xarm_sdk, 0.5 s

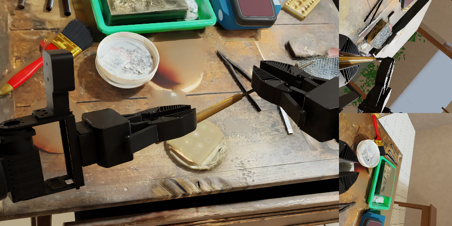R 651 -94 193, 57 73 -38, 78 -63 -4, 14. L 560 -1 157, 58 -81 -1, -62 -46 64, 14. Camera 129 51 730, 60 -4 -80, 21 -96 20
right.set_servo_cartesian([651.1, -93.9, 192.6, -174.1, -67.6, 45.4])
right.set_gripper_position(130)
left.set_servo_cartesian([559.8, -0.9, 157.4, 91.2, -50.4, 34.8])
left.set_gripper_position(126)

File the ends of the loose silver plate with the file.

right.set_servo_cartesian([651.1, -93.9, 192.7, -174.1, -67.7, 45.4])
right.set_gripper_position(75)
left.set_servo_cartesian([570.2, -13.6, 160.3, 90.4, -50.6, 36.0])
left.set_gripper_position(0)
